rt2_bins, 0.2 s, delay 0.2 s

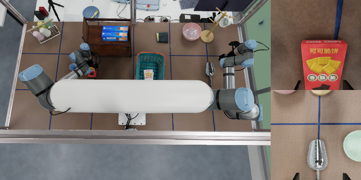R 445 -833 237, 2 13 -99, 0 -99 -13, 87. L 408 423 35, -39 1 -92, -2 -100 0, 87. Camera -152 -17 1611, 22 -1 -98, 0 -100 1

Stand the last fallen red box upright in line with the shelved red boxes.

0 128 128 128 128 128 128 1 128 128 129 128 128 128 38
